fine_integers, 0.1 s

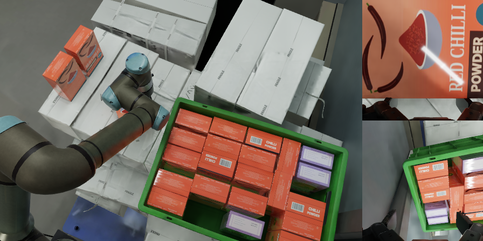R 373 -375 430, 47 -1 -88, 2 100 1, 88. L 662 354 34, 1 0 -100, 61 79 1, 88. Camera 244 -30 1271, 31 17 -93, 47 -88 0
37304,-37527,43014,345,26496,-6,8755,66224,35448,3368,10100,29684,54,8760

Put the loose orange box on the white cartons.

37305,-37527,43016,345,26496,-6,8760,63880,37485,3354,10090,29711,60,8688
